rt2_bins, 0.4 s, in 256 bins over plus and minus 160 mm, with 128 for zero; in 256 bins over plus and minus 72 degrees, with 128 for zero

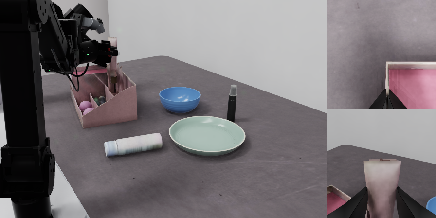R 338 62 203, 90 42 -9, 42 -91 4, 28. L 383 223 111, 63 -13 -77, -21 -98 0, 2. Camera -55 -793 415, 52 75 -40, 82 -57 0

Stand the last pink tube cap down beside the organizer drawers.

0 129 131 111 129 127 128 255 128 128 128 128 128 128 255
